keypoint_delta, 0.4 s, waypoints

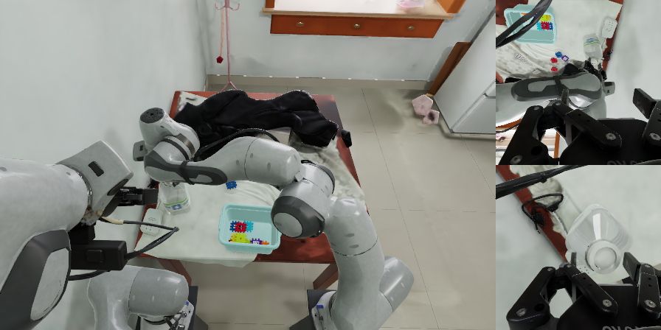R -287 901 554, -8 100 -1, 83 6 -55, 66. L -232 494 268, 1 87 50, -100 0 2, 87. Camera 1118, 1 82 57, 100 -2 0

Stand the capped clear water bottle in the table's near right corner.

R532504504455476490443503496 L500500500500500500500500500
